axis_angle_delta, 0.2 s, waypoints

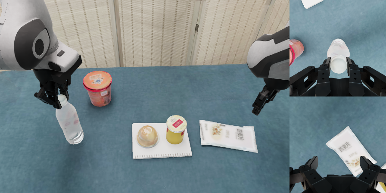R 435 -362 173, 0 0 -100, -69 72 -1, 85. L 383 281 237, 0 0 -100, -94 34 0, 30. Camera -88 13 767, 68 2 -73, 3 -100 0

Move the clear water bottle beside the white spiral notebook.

right position: 0.0 0.0 0.0; rotation: -0.19 -0.95 0.24 0.1; gripper: 8.5
left position: -0.2 -3.4 0.0; rotation: -0.88 0.21 0.43 0.3; gripper: 0.0
